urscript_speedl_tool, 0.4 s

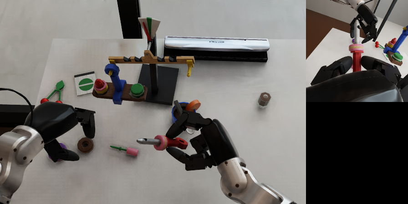R 10 611 263, -96 26 7, -1 -32 95, 14, tips -12 67 124, -12 90 121, -48 37 56. L -167 651 279, 47 85 -25, 52 -3 86, 38, tips 24 61 123, 27 108 128, 51 42 48. Camera 708, -3 87 50, 100 4 0

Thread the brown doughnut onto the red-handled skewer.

speedl(in_tool([0.000, 0.000, 0.000, 0.00, 0.00, 0.00]), a=5) # right
rq_move(255) # right
set_thumb([0.000, 0.000, 0.000]) # right
set_index([0.000, 0.000, 0.000]) # right
set_middle([0.000, 0.000, 0.000]) # right
speedl(in_tool([0.018, -0.006, 0.016, 0.06, 0.03, -0.06]), a=5) # left
rq_move(134) # left
set_thumb([0.000, 0.000, 0.000]) # left
set_index([0.000, 0.000, 0.000]) # left
set_middle([0.000, 0.000, 0.000]) # left
